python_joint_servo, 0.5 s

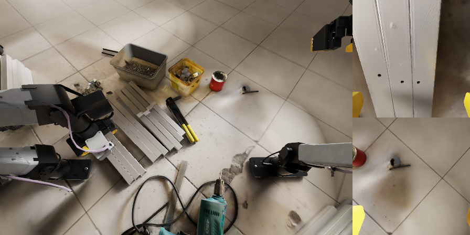R joints -13 76 99 -84 -5 -10, 267 -448 317, 49 -2 -87, -3 -100 1, 94. L joints -54 70 38 -60 0 81, 97 270 48, -2 4 -100, -71 70 4, 94. Camera -77 -4 552, 47 -2 -88, -1 -100 2
right.servo_j([-0.224, 1.319, 1.722, -1.474, -0.080, -0.178])
right.gripper.move(0.094)
left.servo_j([-0.941, 1.230, 0.667, -1.053, 0.003, 1.416])
left.gripper.move(0.094)

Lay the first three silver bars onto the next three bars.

left.servo_j([-0.945, 1.281, 0.621, -0.965, 0.000, 1.394])
